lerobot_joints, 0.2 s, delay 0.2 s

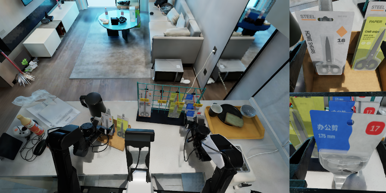R joints 10 95 -18 -84 -13 0, 417 -301 288, 98 -5 -19, -5 -100 -1, 84. L joints -9 102 -13 -81 -7 6, 387 250 199, 86 -29 -42, -30 -95 2, 100. Camera -43 -19 1051, 62 2 -79, 6 -100 1
{"right_j1.pos": 9.8, "right_j2.pos": 94.7, "right_j3.pos": -18.1, "right_j4.pos": -83.9, "right_j5.pos": -12.7, "right_j6.pos": 0.0, "right_grip.pos": 83, "left_j1.pos": -8.9, "left_j2.pos": 101.5, "left_j3.pos": -12.6, "left_j4.pos": -80.7, "left_j5.pos": -7.4, "left_j6.pos": 5.9, "left_grip.pos": 99}

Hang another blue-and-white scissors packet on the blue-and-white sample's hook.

{"right_j1.pos": 7.1, "right_j2.pos": 96.0, "right_j3.pos": -20.2, "right_j4.pos": -83.3, "right_j5.pos": -10.4, "right_j6.pos": 0.2, "right_grip.pos": 42, "left_j1.pos": -5.3, "left_j2.pos": 103.2, "left_j3.pos": -15.0, "left_j4.pos": -79.2, "left_j5.pos": -10.2, "left_j6.pos": 8.3, "left_grip.pos": 100}
